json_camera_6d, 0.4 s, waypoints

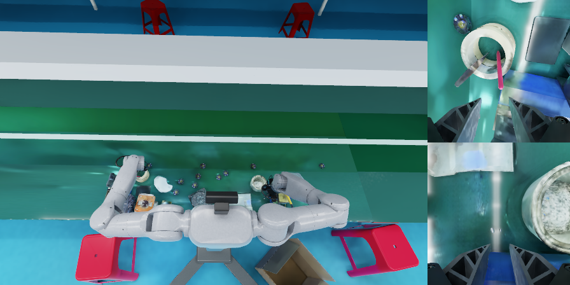R 344 329 1381, -14 47 87, 1 -88 47, 18. L -502 185 1332, -35 30 89, 9 95 -28, 30. Camera 1436, 2 -48 -88
{"right": {"position": [0.344, 0.329, 1.381], "rotation": [-0.990, -0.079, -0.121, 0.012, -0.881, 0.474], "gripper": 0.018}, "left": {"position": [-0.502, 0.185, 1.332], "rotation": [0.931, 0.021, 0.364, 0.090, 0.955, -0.284], "gripper": 0.030}}

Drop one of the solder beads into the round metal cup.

{"right": {"position": [0.337, 0.358, 1.435], "rotation": [-0.990, -0.079, -0.120, 0.013, -0.881, 0.474], "gripper": 0.014}, "left": {"position": [-0.502, 0.185, 1.332], "rotation": [0.931, 0.020, 0.364, 0.090, 0.955, -0.283], "gripper": 0.030}}
